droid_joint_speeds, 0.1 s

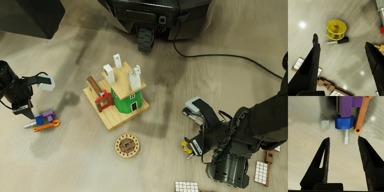R joints 11 95 -48 -31 -11 -125, 275 -277 70, 2 -1 -100, 78 62 1, 41. L joints -7 95 -62 -1 -9 133, 254 255 95, -27 -25 -93, -71 71 1, 62. Camera 516 163 642, -56 -14 -82, -25 97 0

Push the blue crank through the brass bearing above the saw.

[0.03, 0.02, -0.02, 0.00, -0.09, -0.04, 0.60, -0.03, 0.06, -0.15, 0.12, 0.08, 0.16, 0.39]
